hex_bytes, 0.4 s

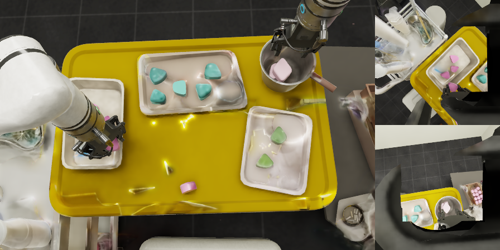R 166 595 314, -1 99 10, 100 2 -9, 44. L -188 642 144, 0 100 0, 66 0 75, 31. Camera 700, -6 96 27, 100 6 0

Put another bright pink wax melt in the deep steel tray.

8008008008008008004A1AA26E583C7FE80A627FFF
